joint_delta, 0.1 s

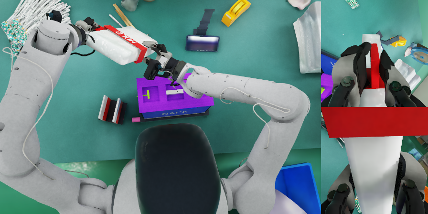R joints -148 66 132 -102 -9 26 -29, 519 63 358, 57 82 0, 67 -47 58, 44. L joints 114 64 -108 -84 -129 28 -21, 585 222 410, 54 -31 -79, 65 -44 62, 11. Camera 147 17 1279, 16 -1 -99, -6 -100 0

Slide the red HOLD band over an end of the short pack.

R500500500500500500500482 L513504497504496492506489
